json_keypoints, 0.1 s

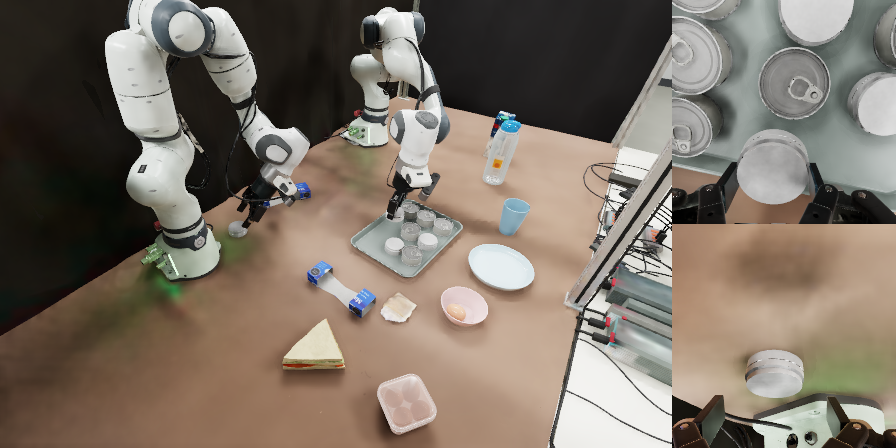R -1 -333 53, -34 -57 -75, 86 -51 0, 88. L 400 -7 64, -17 -2 -99, 13 -99 0, 63. Camera 807 -897 801, -46 62 -64, 81 59 0
{"right": {"points": [39.9, -264.0, 142.8, -47.4, -305.0, 53.4, 45.0, -360.1, 53.1]}, "left": {"points": [420.1, -4.3, 182.6, 405.4, -47.7, 64.2, 394.7, 34.5, 64.4]}}

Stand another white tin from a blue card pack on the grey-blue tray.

{"right": {"points": [34.7, -267.9, 131.4, -52.5, -308.7, 41.7, 39.9, -363.7, 41.4]}, "left": {"points": [419.9, -2.8, 169.6, 403.0, -26.7, 51.2, 397.4, 16.3, 51.3]}}
